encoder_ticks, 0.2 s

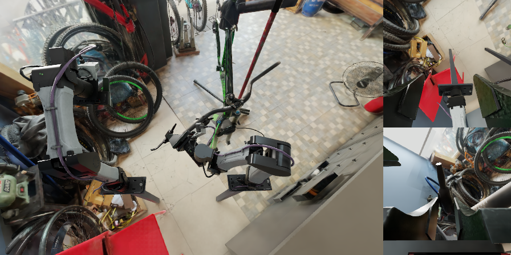R joints 74 92 27 65 36 56, 189 68 1189, 79 61 0, 35 -45 -82, 27. L joints 11 86 109 -87 6 11, 277 350 1324, 46 -2 -89, -3 -100 1, 87. Camera -138 -6 1908, 45 -3 -89, -3 -100 1
2886,3091,2353,2786,2459,2682,27,2170,3026,3289,1061,2118,2172,87

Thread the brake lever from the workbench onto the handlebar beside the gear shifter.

2887,3091,2354,2793,2489,2678,0,2170,3026,3289,1061,2118,2172,87
